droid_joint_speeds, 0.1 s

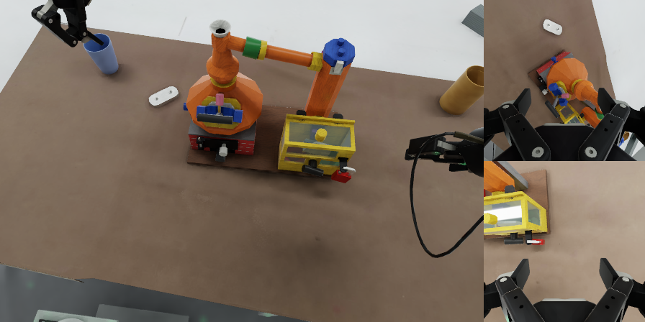R joints 42 -35 -28 -141 -15 131 26, 466 -293 252, 33 18 -93, 1 -98 -19, 87. L joints -17 -21 0 -108 -2 112 -78, 523 279 428, 39 -12 -91, 83 -39 41, 87. Camera 140 4 763, 45 8 -89, 19 -98 1

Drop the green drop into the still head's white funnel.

[0.00, 0.00, 0.00, 0.00, 0.00, 0.00, 0.00, 0.00, 0.00, -0.04, 0.03, -0.05, -0.03, 0.00, 0.05, 0.00]
